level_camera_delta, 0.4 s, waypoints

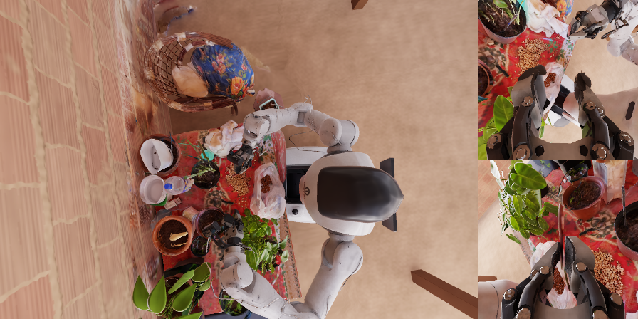R -5 1127 18, -31 36 -88, -78 44 46, 6. L -30 992 -156, -7 63 77, 67 -55 50, 34. Camera 1452, 0 100 7, 100 0 0

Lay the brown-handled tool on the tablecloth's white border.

R529548530522478498494 L522493477500500500501
